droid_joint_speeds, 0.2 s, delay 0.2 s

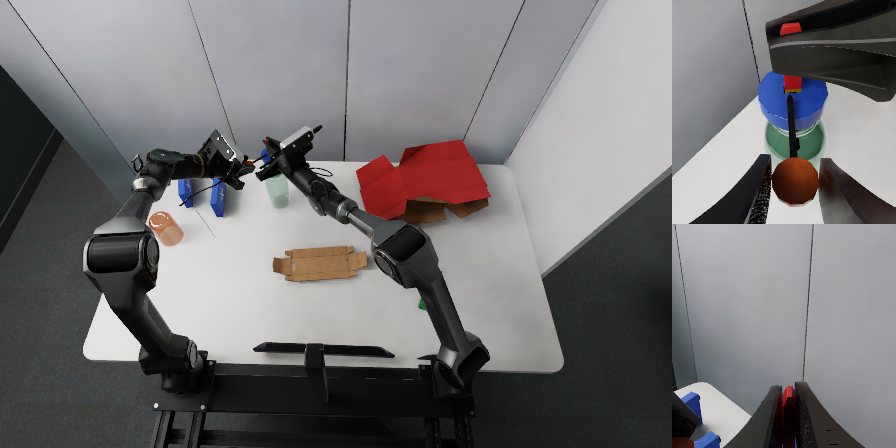R joints 41 133 -102 -2 -27 1, 510 142 262, 74 67 2, 67 -75 2, 5. L joints 7 105 -78 -65 51 92, 467 199 232, 54 -62 -57, -76 -65 0, 24. Camera -158 -40 978, 51 1 -86, 2 -100 0

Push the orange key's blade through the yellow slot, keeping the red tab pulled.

[0.01, -0.02, 0.01, 0.01, 0.00, -0.01, 1.00, 0.00, 0.00, 0.00, 0.00, 0.00, 0.00, 1.00]
